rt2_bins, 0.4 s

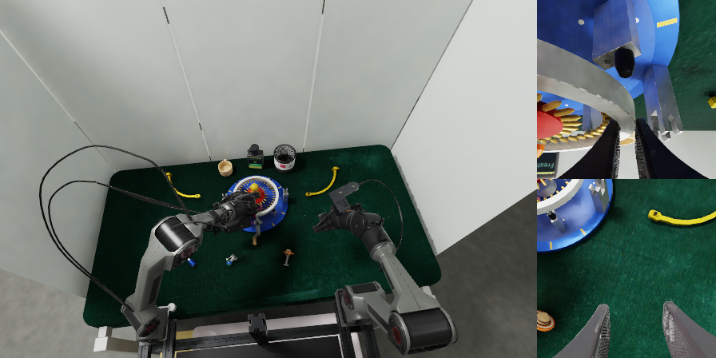R 249 -251 184, 52 21 -83, 39 -92 0, 37. L 385 54 84, 55 20 -81, -26 96 6, 10. Camera -141 -42 1051, 53 -3 -85, -8 -100 -1

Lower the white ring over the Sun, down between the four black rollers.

0 128 128 128 128 128 128 160 128 128 128 128 129 128 255
